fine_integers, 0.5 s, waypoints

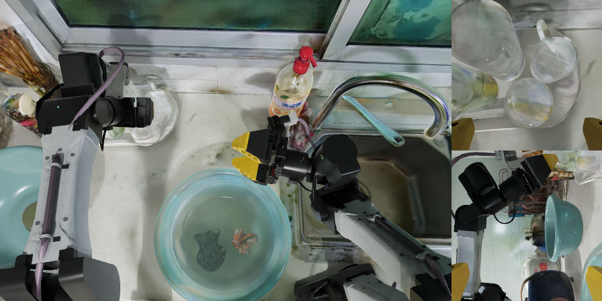R 325 -82 227, 50 87 -2, -2 -1 -100, 93. L 530 123 175, 50 -19 -84, -35 -94 0, 82. Camera 140 3 768, 34 -11 -93, -31 -95 0
32513,-8211,22750,-15428,4234,-3949,9274,53001,12293,17500,28803,-5213,8403,8219

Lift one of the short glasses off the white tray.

32533,-8223,22765,-15426,4233,-3952,9389,54125,11729,11094,29000,-2640,10141,8112
